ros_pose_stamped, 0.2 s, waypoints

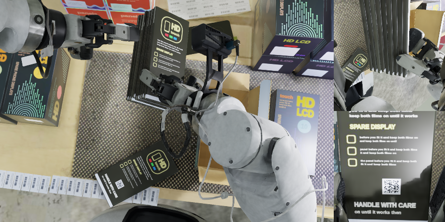R 427 58 218, 47 60 -65, 9 -77 -64, 94. L 459 151 292, 31 -60 -73, 5 -76 65, 100. Camera 225 11 894, 21 4 -98, 20 -98 0
right_pose: {position: {x: 0.4270, y: 0.0578, z: 0.2177}, orientation: {x: -0.907, y: 0.040, z: -0.243, w: 0.340}}
right_gripper: {position: 0.0938}
left_pose: {position: {x: 0.4593, y: 0.1508, z: 0.2916}, orientation: {x: 0.928, y: 0.077, z: 0.142, w: 0.337}}
left_gripper: {position: 0.1001}

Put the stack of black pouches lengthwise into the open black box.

right_pose: {position: {x: 0.4239, y: 0.0531, z: 0.2316}, orientation: {x: -0.900, y: 0.055, z: -0.242, w: 0.358}}
right_gripper: {position: 0.0531}
left_pose: {position: {x: 0.4612, y: 0.1424, z: 0.2892}, orientation: {x: 0.918, y: 0.081, z: 0.143, w: 0.362}}
left_gripper: {position: 0.0998}
